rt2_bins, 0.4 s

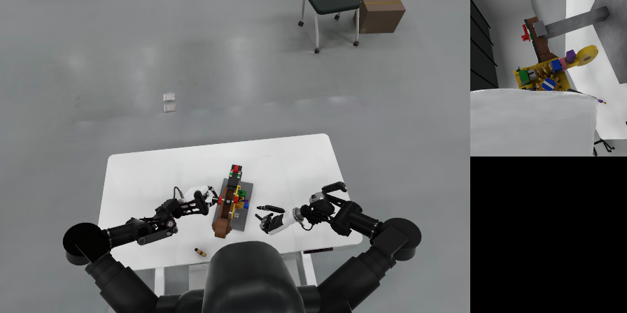R 329 -96 220, 70 70 -16, -32 9 -94, 40, tips -59 129 185, -67 185 196, -55 135 143, -77 133 138, -98 136 136. L 388 70 215, -14 -64 -75, 96 -27 5, 20, tips 24 138 190, 30 176 202, 30 137 150, 52 135 148, 72 138 148. Camera 2 -7 1229, 50 -1 -87, -6 -100 -2

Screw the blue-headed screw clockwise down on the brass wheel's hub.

0 128 128 128 128 128 128 125 128 128 128 128 128 128 128 128 128 128 128 128 128 128 128 128 128 128 128 128 128 149 129 125 129 129 132 129 128 128 128 128 128 128 128 128 128
